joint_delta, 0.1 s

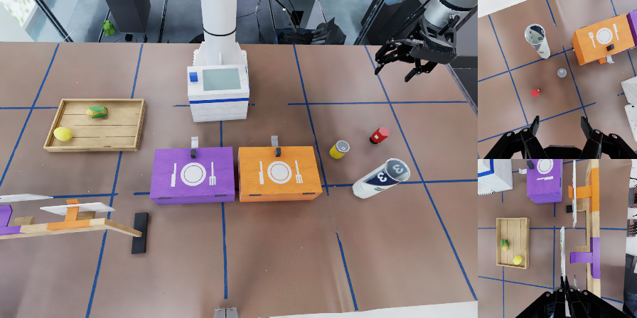R joints 79 -52 77 -118 135 -86, 683 -551 289, -18 -1 -98, 98 4 -18, 4. L joints -65 -84 -137 -73 -130 -14, 368 515 316, 0 0 -100, -36 -93 0, 87. Camera 850 -8 793, -43 7 -90, 7 100 5

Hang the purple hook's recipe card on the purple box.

R506500536461500493496 L500500500500500500501
